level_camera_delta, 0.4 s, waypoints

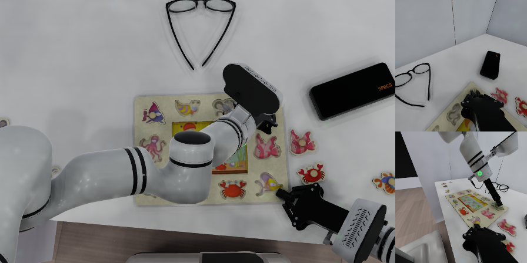R 129 832 69, -71 56 43, 52 0 86, 0. L 99 817 237, 41 79 46, 74 1 -68, 12. Camera 852, -4 97 23, 100 4 0

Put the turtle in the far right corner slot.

R503505497499501498500 L503502500496499510488
